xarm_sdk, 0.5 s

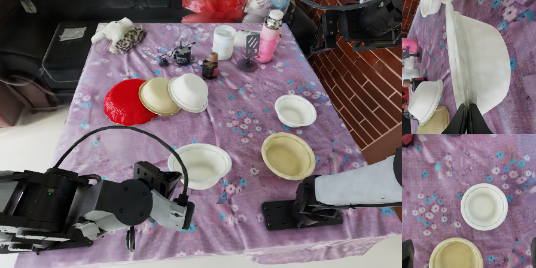R 277 -350 308, 49 2 -87, 2 -100 0, 98. L 73 8 131, 53 -65 -54, -58 18 -80, 4. Camera -101 -13 561, 55 -8 -83, -8 -100 5
right.set_servo_cartesian([277.2, -350.2, 307.7, -179.7, -29.2, 1.1])
right.set_gripper_position(850)
left.set_servo_cartesian([72.8, 8.1, 131.0, -123.9, -16.3, -130.1])
left.set_gripper_position(38)

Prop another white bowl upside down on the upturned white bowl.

right.set_servo_cartesian([277.2, -350.2, 307.8, -179.6, -29.2, 1.1])
left.set_servo_cartesian([102.9, -26.9, 149.4, -127.8, -38.1, -112.4])
left.set_gripper_position(0)
